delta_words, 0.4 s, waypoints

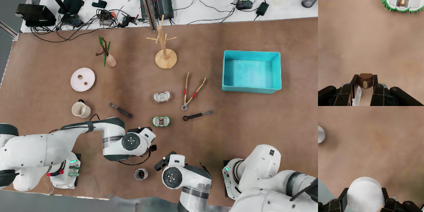R -52 1080 -54, 0 100 0, 79 0 62, 60. L -223 1098 67, -2 100 -3, 99 2 12, 29. Camera 1247, -13 95 28, 99 14 0

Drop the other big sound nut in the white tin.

R right 0 close 40 L left 36 up 11 near 91 tipaway 2 ccw 1 tipright 1 close 29
